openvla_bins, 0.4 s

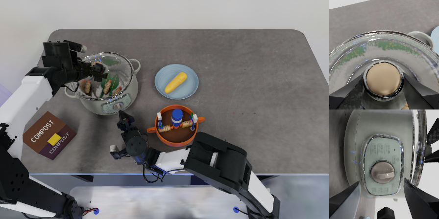R -154 27 723, -48 -70 53, -5 -58 -82, 54. L -244 -154 713, 28 -32 91, 93 31 -18, 45. Camera 739, 0 -47 -88

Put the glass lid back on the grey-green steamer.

128 128 128 128 128 128 157 128 128 128 128 128 128 0
